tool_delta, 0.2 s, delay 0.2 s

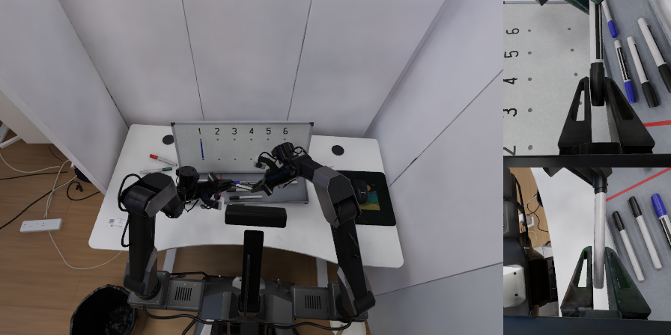R 30 917 452, -76 65 -9, 26 42 87, 13. L -59 921 474, 85 34 41, -14 88 -45, 14. Camera 1059, 2 86 51, 100 -3 0

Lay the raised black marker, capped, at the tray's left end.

R493499491501501499487 L488499487500500500486
